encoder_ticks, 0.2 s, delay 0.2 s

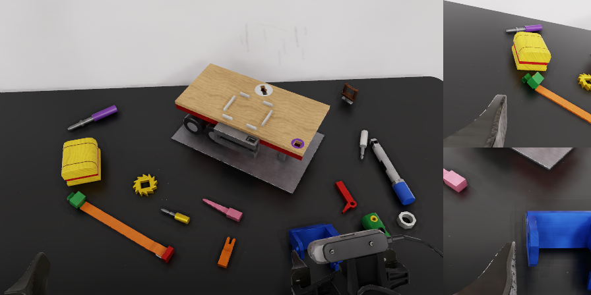R joints 76 93 -17 77 -51 -19, 222 -119 56, 80 13 -58, 18 -98 2, 86. L joints -6 -1 2 5 22 -16, 175 295 139, 95 -4 -31, 3 -98 20, 100. Camera 14 19 567, 62 2 -78, -1 -100 -3
2913,3109,1857,2925,1467,1830,86,1980,2032,2073,2109,2298,1865,100

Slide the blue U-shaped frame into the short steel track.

2849,3177,1851,2800,1465,1927,86,1980,2032,2073,2109,2298,1865,100
